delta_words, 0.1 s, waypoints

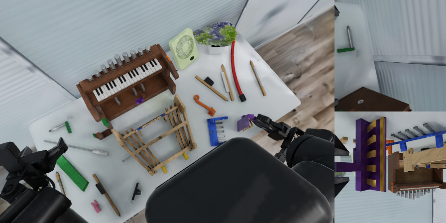R 397 766 212, -83 0 56, 0 -100 0, 32. L -417 634 94, -22 59 78, 96 -1 28, 107. Camera 848, 0 95 31, 100 0 0

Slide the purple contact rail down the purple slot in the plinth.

R tipaway 0 close 1
